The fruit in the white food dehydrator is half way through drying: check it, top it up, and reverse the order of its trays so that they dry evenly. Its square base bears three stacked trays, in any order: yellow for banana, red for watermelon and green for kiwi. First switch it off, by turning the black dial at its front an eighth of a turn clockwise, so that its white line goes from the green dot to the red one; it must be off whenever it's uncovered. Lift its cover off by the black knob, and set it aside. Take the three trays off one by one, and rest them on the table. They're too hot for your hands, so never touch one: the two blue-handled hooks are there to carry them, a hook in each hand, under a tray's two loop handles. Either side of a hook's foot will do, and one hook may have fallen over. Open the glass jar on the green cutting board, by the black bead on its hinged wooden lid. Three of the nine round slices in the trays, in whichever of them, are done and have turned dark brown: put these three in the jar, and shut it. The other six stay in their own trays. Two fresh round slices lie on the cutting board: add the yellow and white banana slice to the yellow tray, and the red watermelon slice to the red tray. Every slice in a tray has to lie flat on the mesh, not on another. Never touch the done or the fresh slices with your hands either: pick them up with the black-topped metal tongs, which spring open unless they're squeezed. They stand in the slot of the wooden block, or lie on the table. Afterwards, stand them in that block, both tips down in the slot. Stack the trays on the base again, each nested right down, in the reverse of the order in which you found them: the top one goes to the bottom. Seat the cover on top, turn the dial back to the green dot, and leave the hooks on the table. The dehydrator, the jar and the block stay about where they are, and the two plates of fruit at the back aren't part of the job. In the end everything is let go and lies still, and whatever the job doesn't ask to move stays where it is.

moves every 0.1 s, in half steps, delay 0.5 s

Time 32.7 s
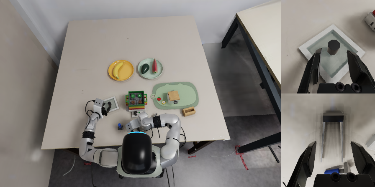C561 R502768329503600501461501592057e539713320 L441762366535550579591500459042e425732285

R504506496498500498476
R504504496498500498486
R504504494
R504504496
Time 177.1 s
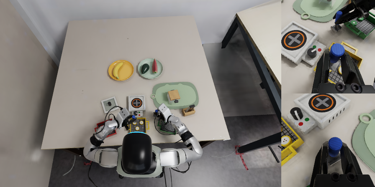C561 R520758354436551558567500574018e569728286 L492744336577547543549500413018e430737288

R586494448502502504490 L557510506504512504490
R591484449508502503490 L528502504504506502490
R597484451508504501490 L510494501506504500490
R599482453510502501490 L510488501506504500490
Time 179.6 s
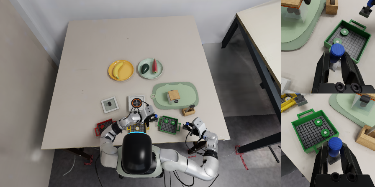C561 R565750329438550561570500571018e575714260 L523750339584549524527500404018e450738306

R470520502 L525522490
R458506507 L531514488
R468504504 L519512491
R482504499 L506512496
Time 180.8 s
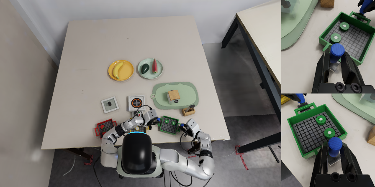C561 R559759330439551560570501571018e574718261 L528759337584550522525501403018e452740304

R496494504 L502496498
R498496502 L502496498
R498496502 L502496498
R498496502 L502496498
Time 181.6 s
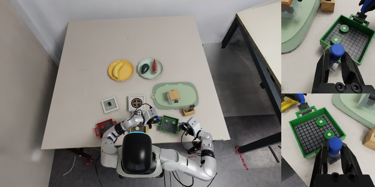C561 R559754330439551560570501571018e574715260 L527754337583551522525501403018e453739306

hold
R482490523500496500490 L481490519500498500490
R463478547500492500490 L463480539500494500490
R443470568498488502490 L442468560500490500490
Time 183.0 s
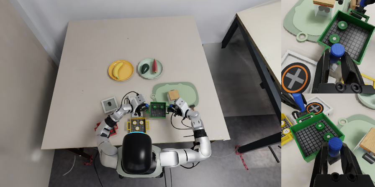C561 R539741356430548553559499580018e573717285 L507745356579552533538501408018e443730310

R403518547500484496490 L402512537500486498490
R426522533502488496490 L426524525500490500490
R447530522502490496490 L447534518500494500490
R473520512502494496490 L473526508
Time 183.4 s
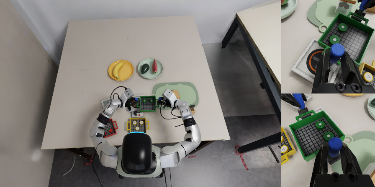C561 R522742367426550545553501585018e565720301 L490743366576551540547501412018e437726308

R480504505504494498490 L482518503
R486492503506494498490 L488510499
R486490501506494498490 L488512499
R486490501504494498490 L488512499
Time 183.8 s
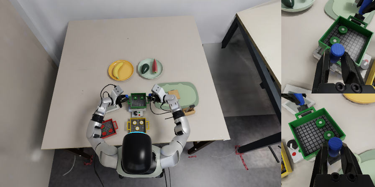C561 R508746375423551539547502588018e554721311 L476745371574550546553500415018e433724306

R486490501504494498490 L488512499
R490492501 L490508499
R494496498 L494504498
R496498500 L496502500
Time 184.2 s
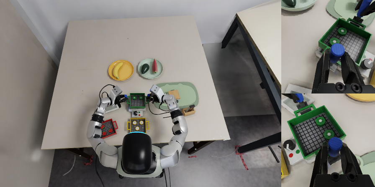C561 R507749376424551539547502588018e551721312 L475746372574549546553500415018e434725306

hold
hold
hold
hold
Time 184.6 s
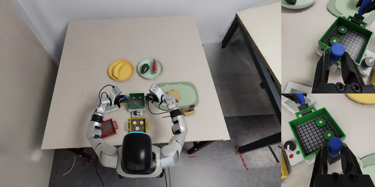C561 R505748376423552538545501589018e551721313 L474747372574550546553500415018e434725306

R500502498 L500500498
R500502494502502502490 L498500494502500502490
R500502494 L498500494
hold
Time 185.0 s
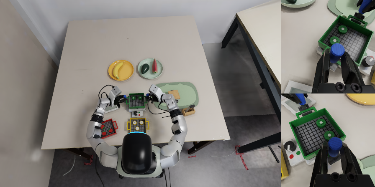C561 R505748376423551538544500590018e551721313 L473747372573550546553500415018e433725306

R504502502 L502504502
R502508502 L502510502
R502514502 L500514502
R500516500 L500516500
R502518500 L500518500
R502520500 L502518500
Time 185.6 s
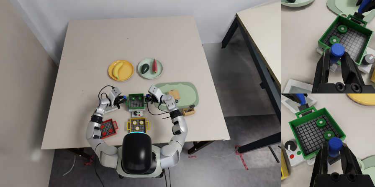C561 R504748375423551538544499590018e551722312 L473748371573551546553501415018e433725305

R500524500 L502522500
R500530498 L500526500
R502524498 L500520500
R500516496 L500514500
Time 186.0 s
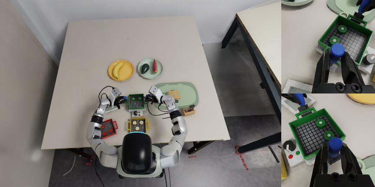C561 R505750375423550539545500589018e551723312 L473750371573550546553501415018e433726305

R500512496 L502510498
R500510496 L502508498
R500510496 L502506498
R500510496 L502506498
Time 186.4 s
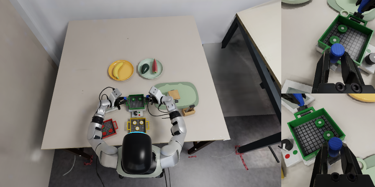C561 R505753376423550540545499589018e550724312 L473752371573550547553502415018e434727305

R500508496 L502506498
R500506498 L500504498
hold
hold
hold
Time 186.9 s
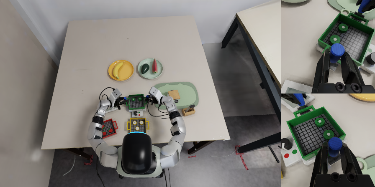C561 R505753375423550539545499589018e550724312 L473753372573550547553502415018e434728305

hold
R520498501 L482502499
R538498501 L464502499
R545498491 L461498483
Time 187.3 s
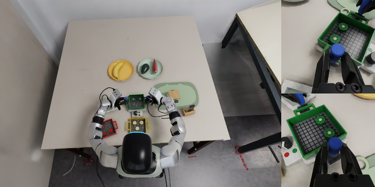C561 R505755375423551539545500589018e549724312 L473754371573550547553501415018e434728305

R542496477 L466492470
R540488441 L475484438
R538478417 L482474415504500494490
R531472396502502504490 L491470396504500494490
R514466387 L508462393505502492490
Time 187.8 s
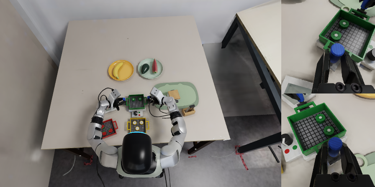C561 R508755375423551538544500590018e551724310 L470755371573551546553501415018e433728303

R493464382 L530458394508504493490
R478462383504500504490 L545458397508504493490
R471466400 L550460412508502493490
R474472416 L545466427506502496490
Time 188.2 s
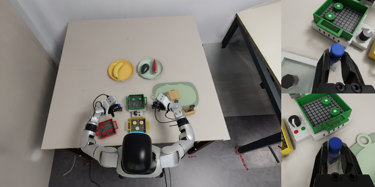C561 R517756363424553538545501589018e562726300 L463757358571553546554499416018e425727292

R485480455 L527474462506500498490
R495486482 L511484485
R502494500 L500492500
R506500500
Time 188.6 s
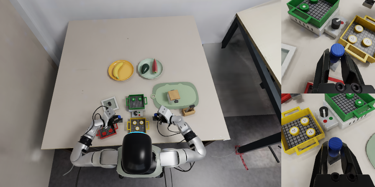C561 R516753341423552538546502589018e571724283 L467754338573552545554498416018e419724275

R508502501
R508504501
R506504500
R504504500
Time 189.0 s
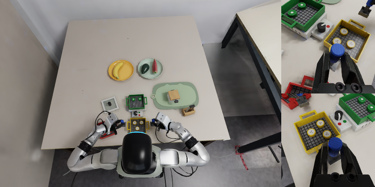C561 R513750333422550538545501589018e573722277 L471750331574549546553500415018e418721269

hold
hold
hold
R502516502500502500490 L498518498500504500490
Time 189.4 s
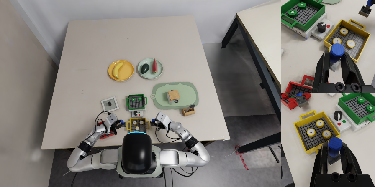C561 R513750333423550539545501589018e574722277 L471750331574549546553500415018e418721269

R502534504500504502490 L496534498500506502490
R500550502 L494552498
R498558500 L498556500
R490546497 L508542503
R482534497 L516530503
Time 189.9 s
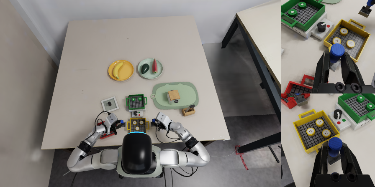C561 R514750333423551539546501589018e573722276 L471750331574549546554499416018e418721269

R468516494 L530514502
R460504497 L536504503
R469502492 L528500502
R481502493 L516500499
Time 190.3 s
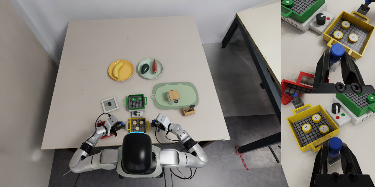C561 R514758334424549541548502587018e572726275 L470758330574550545553498415018e419725269

R492496495 L506494500
R492486495 L506484502
R494478496 L504476502
R496474498 L504472504
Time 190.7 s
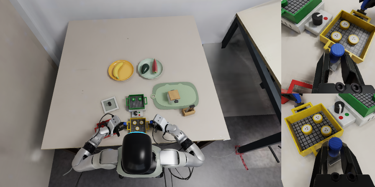C561 R510760334424550541548502588018e570729277 L475760331574550545552499415018e420728270

R496470498 L504466504
R494468498 L504464504
R494476498 L504472504
R494484500 L504482506
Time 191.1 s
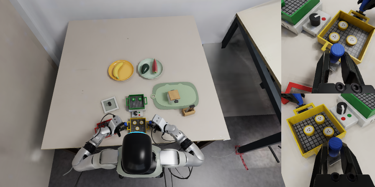C561 R509760333424551541548501588018e570730277 L476760330574551544552499414018e420728271

R496492498 L504490506
R496494500 L504492504
R496494498 L504492504
R496496500 L504492504
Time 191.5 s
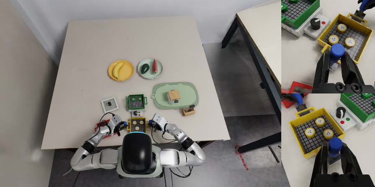C561 R509755333424551541548502588018e571728278 L475756330574551544552499415018e419726271

R496496500 L504492504
R496496500 L502496502
hold
hold
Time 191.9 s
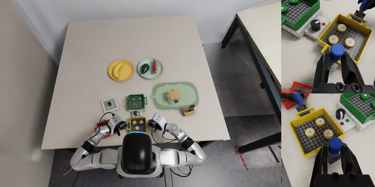C561 R509755333424551541548502588018e571727278 L475755330574551544552499415018e419725271

hold
hold
R500468502 L500468504
R500438506 L498436506
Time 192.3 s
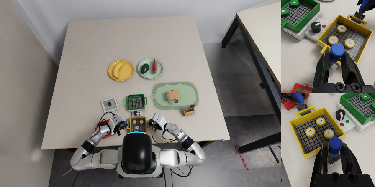C561 R509754334424550541548501588018e571727278 L476754331574550544551500414018e419725272

R500414530 L498412530
R500410552 L496408550498496500490
R500440584494500500490 L492438581496494498490
R497476600490498501490 L487474597492492499490
R496508613490498501490 L486508609490494499490
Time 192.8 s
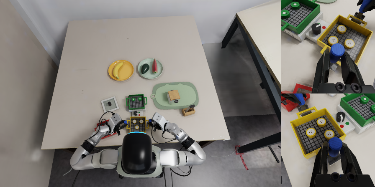C561 R508751334423550541547501588018e571726280 L476751331574550545551500414018e419724273

R496522615492496501490 L486522611492496501490
R494522611496496500490 L486528609494496502490
R498520610498496500490 L486522607496496502490
R498526580 L488528579
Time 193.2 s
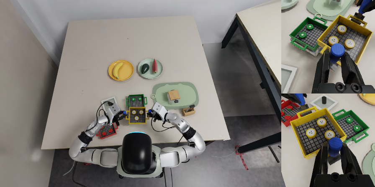C561 R507736346423549542547498588018e569721293 L476735342573549547552504415018e419719284

R498532552 L494534553
R500524524 L496526524
R499504512 L497504514
R500494506 L497492508
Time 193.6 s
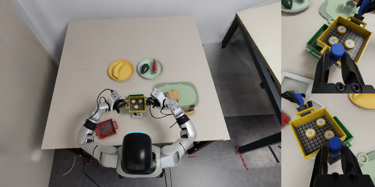C561 R506737366422550539545501589018e560720306 L474737362573550548555500416018e425720299

R500492504 L496492506
R500492504 L496492506
R500492504 L498492506
R500494504 L498494504
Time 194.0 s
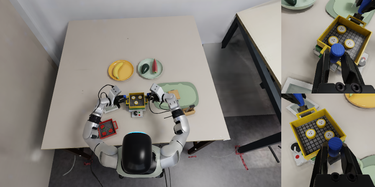C561 R506743374422550537544503590018e553719312 L474742370573551546555498416018e430721305

R502496504 L498496502
hold
hold
hold
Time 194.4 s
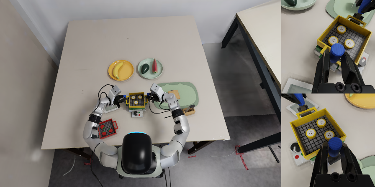C561 R505743374421550537544502590018e553719313 L474742370573550547555499416018e430721305

hold
R498500500 L496502500502498500490
R496500498502498498490 L494502498
R496500498 L496502498
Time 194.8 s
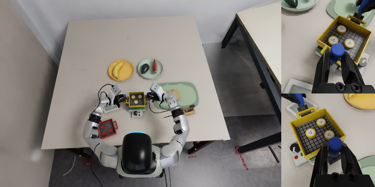C561 R506742375422550537544502590018e553719313 L474741370573550547555499416018e430721305

R496500498 L498506498
R496506500 L498516498
R496514500 L498522498
R498520500 L498528498
R500524498 L498530496
R502530498 L500536496
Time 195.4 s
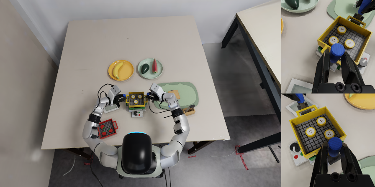C561 R505742375422550537543501590018e553719313 L473741370572550548554501416018e430721305

R500534498 L500542496
R500524498 L500534496
R500514498 L500522496
R502510498 L500518496
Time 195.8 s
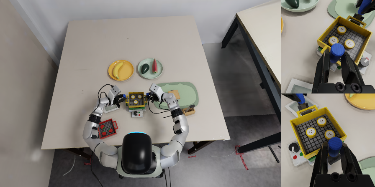C561 R505744375422550537543500590018e552720313 L473743371572549548555501416018e430722305

R502510498 L500518494
R500508496 L500516494
R500508496 L500514494
R500506496 L500512496
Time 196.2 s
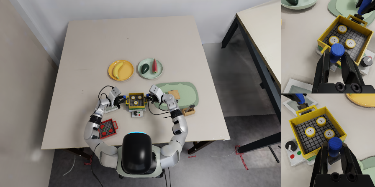C561 R505747375422550537543500590018e551721313 L473746371573549548555502416018e431724304

R500504498 L500508496
L500504498
hold
hold
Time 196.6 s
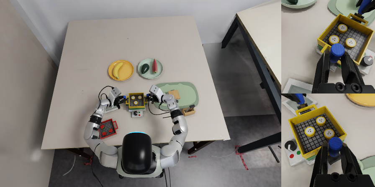C561 R505748375422550537543500590018e551721313 L473747371572549548555501416018e431724304

hold
R518500501 L482500499
R534500502 L464500499
R540488497 L457500489500498498490
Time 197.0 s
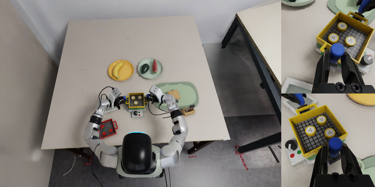C561 R505748375422550537543500590018e551721312 L473748370572550548555500416018e431724304

R538474493 L459498483
R532444476 L453496461502492498490
R531420462 L450488443502492496490
R508416443500496504490 L443484432504490496490
R481422431500490504490 L445478434506490496490
R439462430498486504490 L441478432508490495490
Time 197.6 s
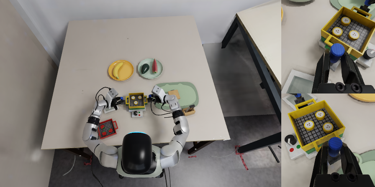C561 R510748374422551536543501590018e554720311 L467749369571551548556500417018e428724301

R417496436500486504490 L437478432510488495490
R400522443500486504490 L433476431510488493490
R402528447500488502490 L431478429510486493490
R398532449500488502490 L425470433514486495490
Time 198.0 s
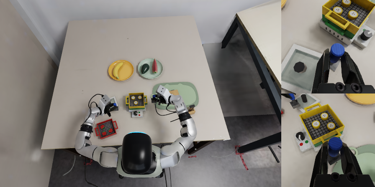C561 R514737367422551536542500591018e561717307 L456751358567553551561499421018e421722289

R402538447498488500490 L425470433514486497490
R404540449500488500490 L419468436516486499490
R404540449500488498490 L415478432512486501490
R404542451500488498490 L421486440508488503490
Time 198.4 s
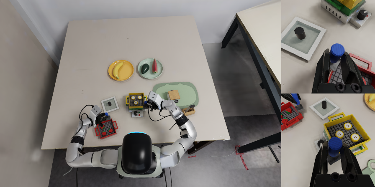C561 R499737355418550528533501594018e560721306 L443754342563554556568497427018e416716273

R404542451500488498490 L432496443504490504490
R417538460502490498490 L457498465502492502490
R432532469502492498490 L476500480
R463518485 L491502491
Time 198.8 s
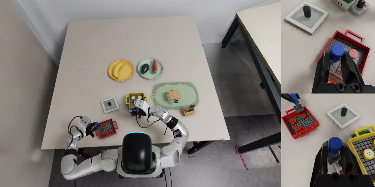C561 R480743345415548520524503597018e552727308 L430752328559550563574497433018e417711259

R486510497 L491504491
L491504491
L491504491
L494502494
